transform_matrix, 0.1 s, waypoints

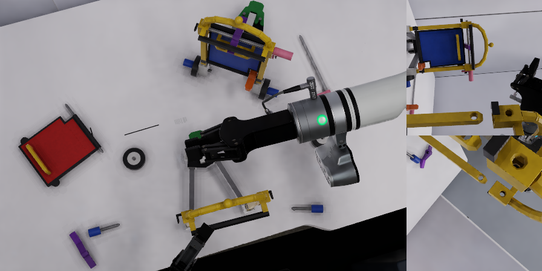R 322 16 304, 4 99 -13, -65 12 75, 19. L 213 34 238, 63 -78 2, -3 0 100, 9. Camera 163 50 978, 25 -7 -97, -27 -96 0
right matrix: -0.760 -0.649 0.043 0.322 -0.049 0.123 0.991 0.016 -0.648 0.751 -0.125 0.304; gripper: 0.019
left matrix: 0.777 -0.032 0.629 0.213 0.629 -0.001 -0.777 0.034 0.025 1.000 0.019 0.238; gripper: 0.009

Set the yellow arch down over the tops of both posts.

right matrix: -0.760 -0.648 0.041 0.321 -0.050 0.121 0.991 0.016 -0.647 0.752 -0.125 0.304
left matrix: 0.777 -0.034 0.629 0.213 0.629 0.006 -0.777 0.034 0.023 0.999 0.026 0.233; gripper: 0.000
